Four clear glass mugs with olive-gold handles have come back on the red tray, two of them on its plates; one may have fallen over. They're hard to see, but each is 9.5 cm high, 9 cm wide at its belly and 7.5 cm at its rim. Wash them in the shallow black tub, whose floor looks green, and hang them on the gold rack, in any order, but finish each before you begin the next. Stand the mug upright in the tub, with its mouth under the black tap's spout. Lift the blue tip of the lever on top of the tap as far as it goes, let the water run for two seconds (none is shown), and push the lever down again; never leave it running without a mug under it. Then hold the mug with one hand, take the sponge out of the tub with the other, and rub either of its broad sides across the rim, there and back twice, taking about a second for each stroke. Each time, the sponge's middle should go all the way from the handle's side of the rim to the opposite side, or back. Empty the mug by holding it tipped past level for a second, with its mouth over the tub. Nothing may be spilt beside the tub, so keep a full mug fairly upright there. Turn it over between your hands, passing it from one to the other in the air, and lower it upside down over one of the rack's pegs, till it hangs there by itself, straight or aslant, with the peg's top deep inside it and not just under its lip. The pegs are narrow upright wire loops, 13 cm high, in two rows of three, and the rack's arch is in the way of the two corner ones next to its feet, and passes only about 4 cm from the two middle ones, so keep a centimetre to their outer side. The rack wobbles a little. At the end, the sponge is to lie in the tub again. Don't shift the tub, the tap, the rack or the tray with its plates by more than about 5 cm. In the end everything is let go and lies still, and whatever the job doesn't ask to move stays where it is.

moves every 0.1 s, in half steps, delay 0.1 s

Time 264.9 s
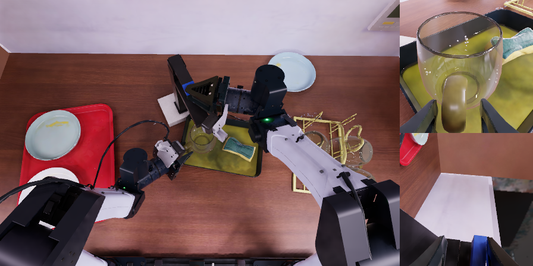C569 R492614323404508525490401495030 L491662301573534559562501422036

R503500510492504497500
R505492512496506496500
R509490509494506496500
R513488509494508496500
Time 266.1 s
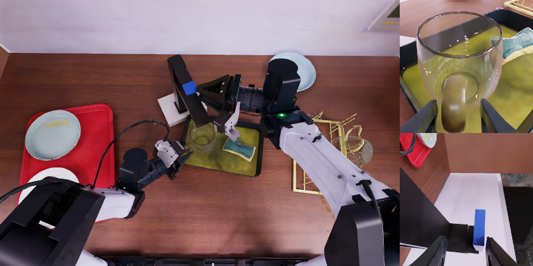C569 R500615322404515525486401508030 L491662301573534559562501422036

R561484478486518493500
R544476473488520493500
R534480474485524491500
R533490480481528489500
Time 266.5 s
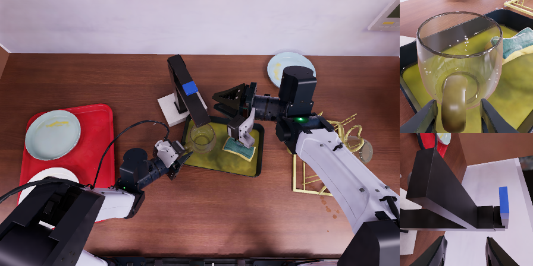C569 R510620318408525530483405527030 L491662301573534559562501422036

R535500486475532490540
R537502488473534490540
R537502488471536490531
R537502488471536490513
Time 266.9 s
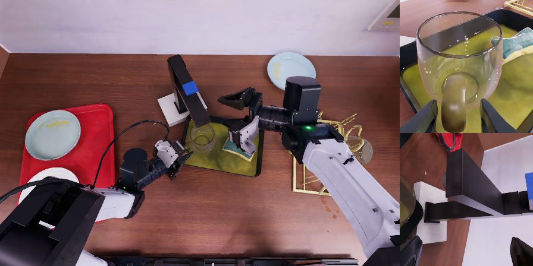C569 R514626314414537536482413546072 L491662301573534559562501422036

R537502490471538490506
R539504489471538490500
R539506489471538490500
R539506489471538490500
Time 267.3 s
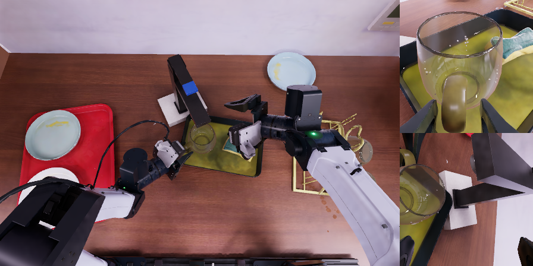C569 R519632311424551539485427566081 L491662301573534559562501422036

R539506489471538490500
R539506489471538490500
R539506489471538490500
R539506489471538490500
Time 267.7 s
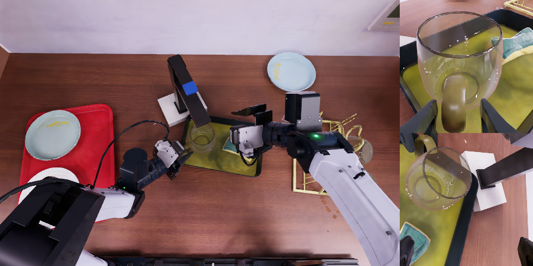C569 R523638308433563539491441581081 L491662301573534559562501422036

R540504491471538490500
R540502493473538490500
R540500499473538490500
R538500504473538490500
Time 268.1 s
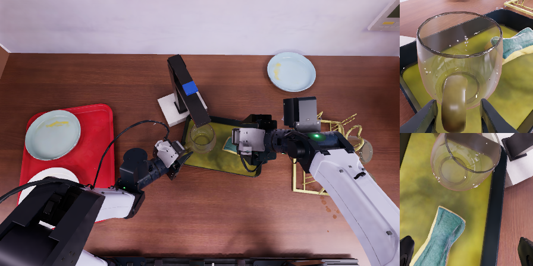C569 R529646302445577531503464593081 L491662301573534559562501422036

R539502508475538490500
R536508506473538488500
R536508506473536488500
R533504510477532489500
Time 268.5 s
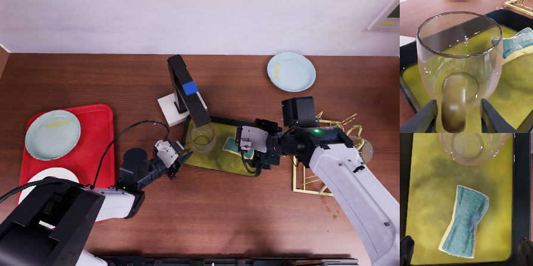C569 R534651298455587522517484597081 L491662301573534559562501422036

R529498514485528491500
R523494515490524493500
R519490515494522494500
R517488515494520494500
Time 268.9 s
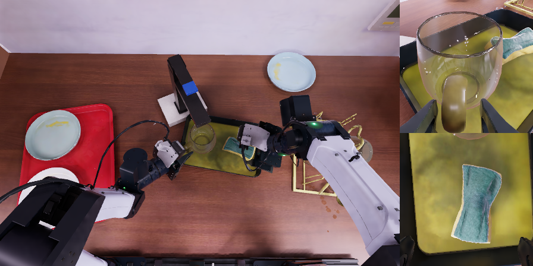C569 R538655297462591515527496596081 L491662301573534559562501422036

R517488515496518496500
R513484519498514496500
R513486517498514496500
R513486517498514496500
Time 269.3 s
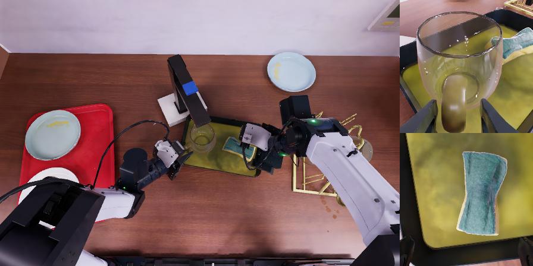C569 R540657296464593510533503594081 L491662301573534559562501422036

R511484517502512496500
R507480522504508498500
R505476522508506497500
R503476522508506499500
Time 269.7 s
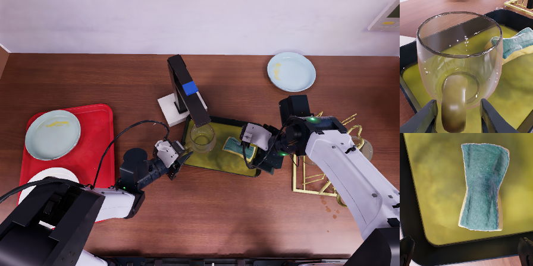C569 R541658295466594508536506593081 L491662301573534559562501422036

R503476522508506499500
R503476520508504499500
R503478518508504499500
R503484510
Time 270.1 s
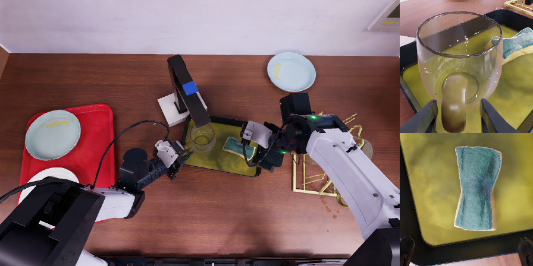C569 R541657297466594510538504592081 L491662301573534559562501422036

R500488506
R500490504
R500490504
R500492502
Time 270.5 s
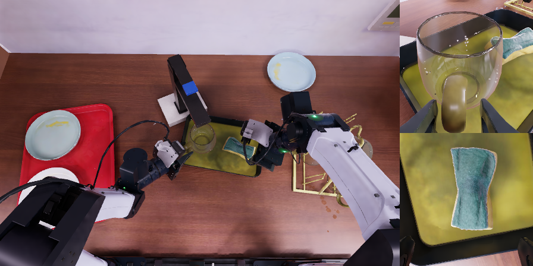C569 R541656298467594510539504592081 L491662301573534559562501422036

R500492502
R500494500
R500496500
hold
hold
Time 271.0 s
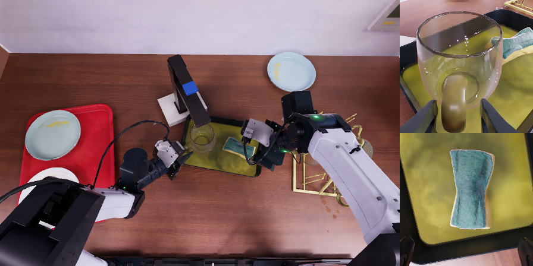C569 R541655298467594512539502592081 L491662301573534559562501422036

hold
R492522506500498498500 L500500500500500500464
R485542513498498496500 L500500500500500500464
R485542511 L500500500500500500485
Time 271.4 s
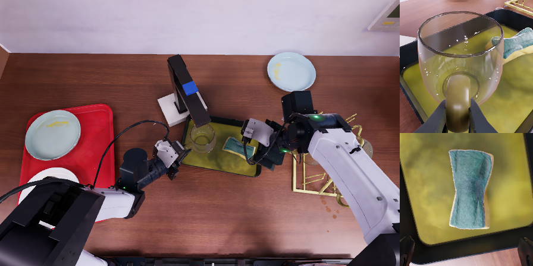C569 R541655299467593513539501592081 L491662301573535559562501422016

R482560501492500497500 L500498500500500500484
R478566499492500497500 L500498500500500500484
R478570493490498497500
R481574483484498497500
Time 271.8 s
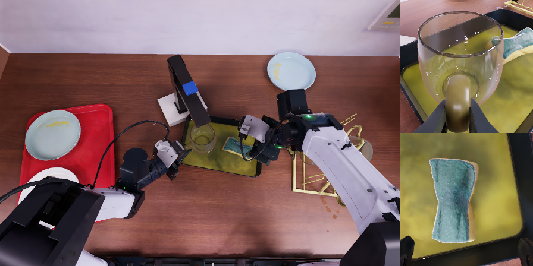C569 R540659303468593517540497592081 L491662301573535559562501422017

R485568483486498499500
R487556483488498499500
R487552479488498499500
R485552479488498499500
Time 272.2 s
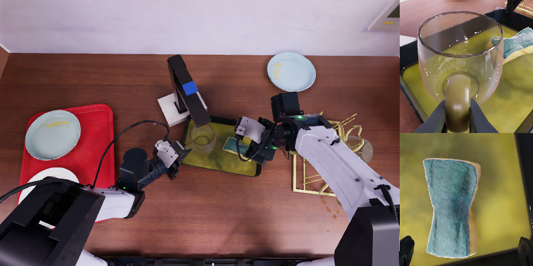C569 R539663304469594516540497592081 L491662301573535559562501422017

R485556479488498499500
R485558479486498499500
R485558477486498499500
R487552479488498499500
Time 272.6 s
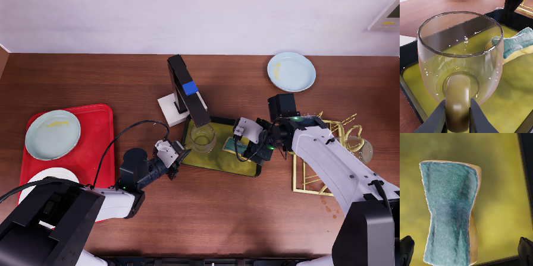C569 R538665304468594516540498592081 L491662301573535559562501422017

R489546477488498499500
R491542477488498499500
R491542477488498499500
R491542477488498499500
R491542477488498499500
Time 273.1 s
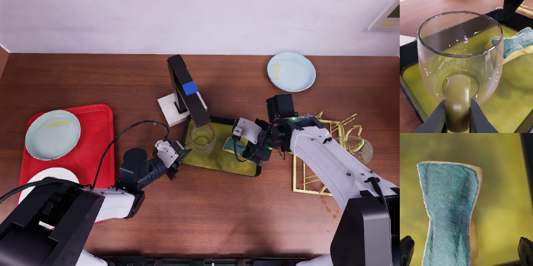C569 R537667304468594516540498592081 L491662301573535559562501422017

R493532478490498499500
R495516490
R498504498
hold
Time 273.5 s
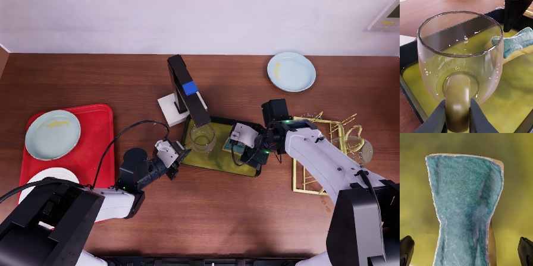C569 R536671302469594511539502592081 L491662301573535559562501422017

hold
hold
R500502498500500500460
R500502500500500500460
R500500500500500500460
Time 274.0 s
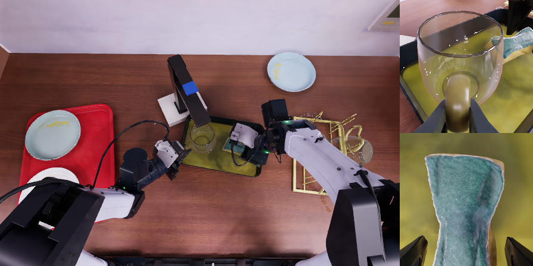C569 R536672302469594511539502592053 L491662301573535559562501422017

R500498500500500500460
R500498500500500500460
R500498500500500500460
hold
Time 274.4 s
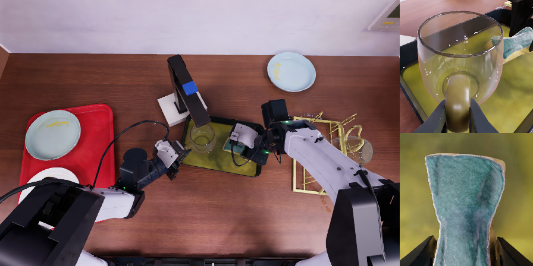C569 R536672301469594511539502592045 L491662301573535559562501422017

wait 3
R500482500
R500466500
R500436506
R499408514506502500490
R498390526514502501490
R494376538518506503490
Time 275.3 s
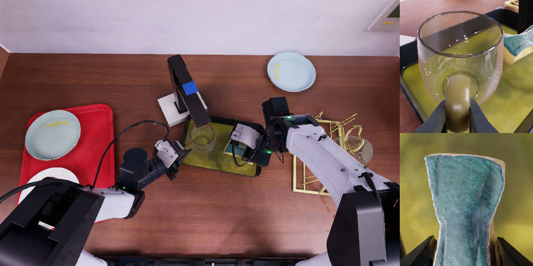C569 R537669298470595504540509591045 L491662301573535559562501422017

R494376536516510503490
R494380534514512503490
R496402528512510501490
R498402534514512501490 L500496502
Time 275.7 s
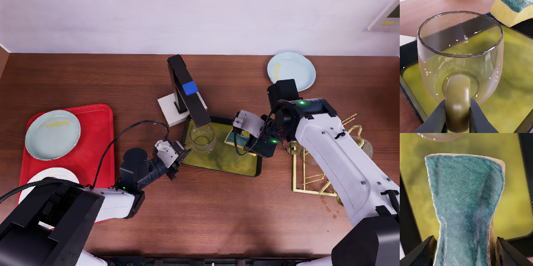C569 R536654302470595507543507590045 L491662301573535559562501422017

R498396538512514501490 L500492502500504498490
R500404538514512501490 L500490502
R500426536512510501490 L526486498500506498490
R504452528506508500490 L552484495502508498490
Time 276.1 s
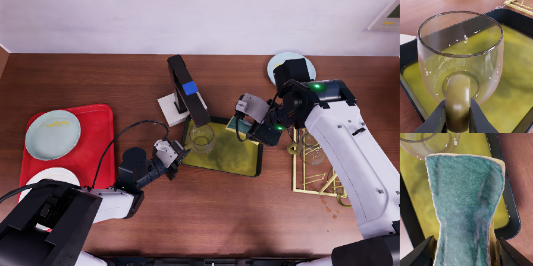C569 R536639307471595512549504587045 L490662301573536558562500422017

R503468522506504500490 L576482491502506498490
R503482516 L593482488502506496490
R503488510 L582482495504502496490
R503496510 L572486503504500496490
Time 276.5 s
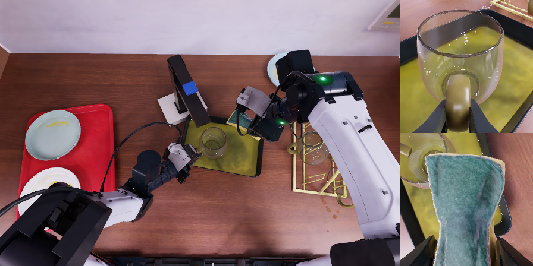C569 R536635308471595514550503586045 L499662298575537555559500419017

R503504510 L563490512506496496490
R503508508 L557490512506496496490
R502520506 L539494512504496496490
R504528502 L525496514504498496490
